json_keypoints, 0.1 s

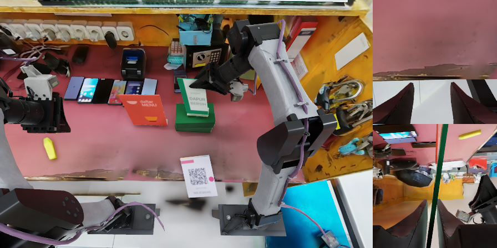R 394 -15 267, 0 64 -77, -100 5 4, 9. L 247 398 231, 42 0 -91, 0 -100 0, 34. Camera 31 12 694, 45 0 -89, 1 -100 1
{"right": {"points": [394.2, -91.4, 359.0, 408.6, -15.6, 266.1, 380.1, -14.1, 267.3]}, "left": {"points": [197.4, 398.3, 340.2, 247.4, 371.1, 231.1, 247.5, 425.6, 231.2]}}

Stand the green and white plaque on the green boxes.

{"right": {"points": [392.3, -93.6, 348.6, 401.0, -17.0, 256.1, 381.0, -16.5, 256.8]}, "left": {"points": [197.2, 398.0, 340.3, 247.4, 370.8, 231.3, 247.5, 425.6, 231.4]}}
